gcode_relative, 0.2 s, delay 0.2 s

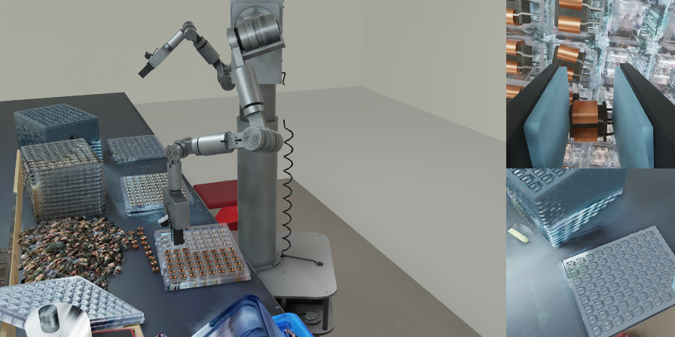R 528 -415 404, 72 -3 -69, -1 -100 3, 82. L 241 524 62, 1 1 -100, 42 -91 -1, 19. Base. Camera -67 2133 885, 4 -94 -34, -100 -5 0

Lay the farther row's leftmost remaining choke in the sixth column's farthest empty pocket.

T2 G91 G1 X-8.8 Y0.2 Z1.4 A0.2 B-0.1 C-1.5 S15.5
M100 (base) 0.0 0.0 0.1
